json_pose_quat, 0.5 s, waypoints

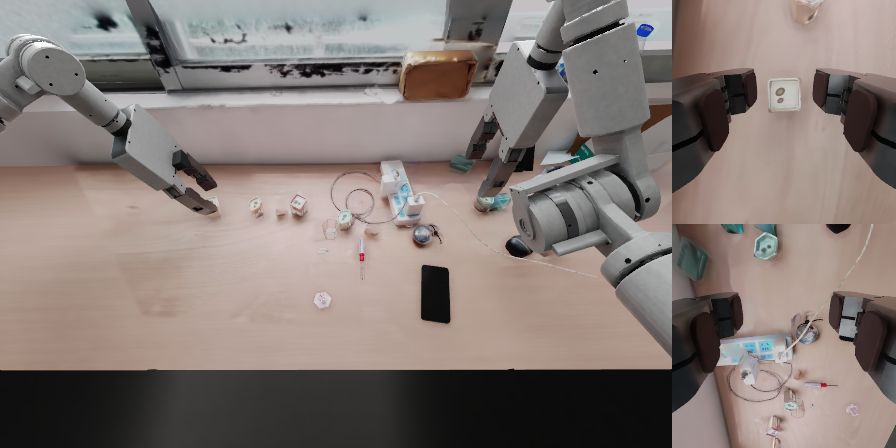R 578 -352 201, 0 -2 -100, -100 0 0, 101. L 598 348 75, 8 -30 -95, -98 -18 -3, 73. Base. Head 0 58. Camera 65 -1 794, 53 0 -85, 0 -100 0
{"right": {"position": [0.578, -0.352, 0.201], "rotation": [0.008, 0.708, -0.706, 0.009], "gripper": 0.101}, "left": {"position": [0.598, 0.348, 0.075], "rotation": [0.091, 0.757, -0.634, 0.130], "gripper": 0.073}, "base": [0.000, 0.000, 0.000], "head": [0.000, 1.011]}

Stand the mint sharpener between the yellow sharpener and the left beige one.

{"left": {"position": [0.597, 0.348, 0.125], "rotation": [0.092, 0.757, -0.634, 0.128], "gripper": 0.102}}
